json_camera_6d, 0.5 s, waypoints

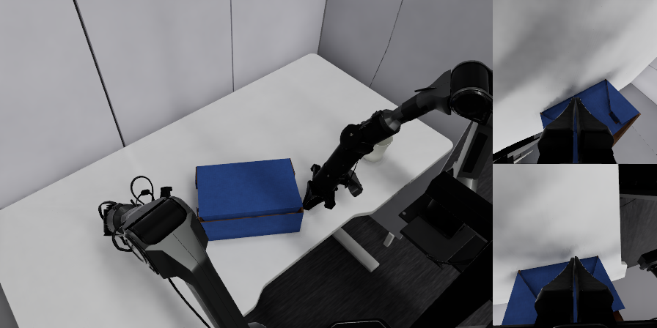R 159 105 1024, -44 73 53, 11 62 -77, 0. L -148 133 1000, 53 9 85, -11 -98 18, 0. Camera 879, 0 -64 -76
{"right": {"position": [0.159, 0.105, 1.024], "rotation": [0.893, 0.279, 0.354, 0.112, 0.624, -0.774], "gripper": 0.000}, "left": {"position": [-0.148, 0.133, 1.000], "rotation": [-0.844, 0.184, 0.504, -0.109, -0.978, 0.176], "gripper": 0.000}}

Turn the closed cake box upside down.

{"right": {"position": [0.148, 0.107, 1.028], "rotation": [0.886, 0.281, 0.368, 0.118, 0.632, -0.766], "gripper": 0.000}, "left": {"position": [-0.139, 0.136, 1.007], "rotation": [-0.844, 0.185, 0.503, -0.110, -0.978, 0.175], "gripper": 0.000}}
